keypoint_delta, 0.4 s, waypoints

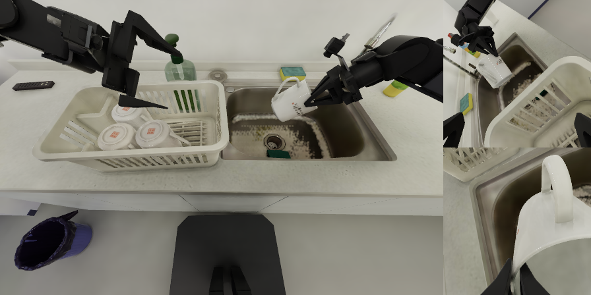R 242 273 306, -69 72 -1, 29 29 91, 6. L -105 171 253, 93 36 -10, -32 61 -72, 100. Base. Camera 413, 0 86 51, 100 0 0

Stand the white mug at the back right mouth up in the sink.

R546555556586557505587548493 L454472489432551498482589485
